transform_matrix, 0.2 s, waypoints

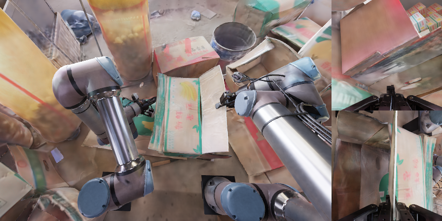R 374 -229 380, 1 58 -82, 3 82 58, 5. L 542 69 157, 63 -70 -33, -12 -51 85, 0. Camera 82 0 945, 42 3 -91, 3 -100 -1
right matrix: -0.999 0.030 0.011 0.374 0.031 0.817 0.575 -0.229 0.008 0.575 -0.818 0.380; gripper: 0.005
left matrix: 0.766 -0.121 0.632 0.542 0.498 -0.510 -0.701 0.069 0.408 0.851 -0.330 0.157; gripper: 0.000

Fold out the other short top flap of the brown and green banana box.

right matrix: -0.999 0.030 0.011 0.374 0.031 0.817 0.575 -0.229 0.008 0.575 -0.818 0.381; gripper: 0.000
left matrix: 0.794 -0.126 0.594 0.519 0.458 -0.519 -0.722 0.060 0.400 0.845 -0.354 0.159
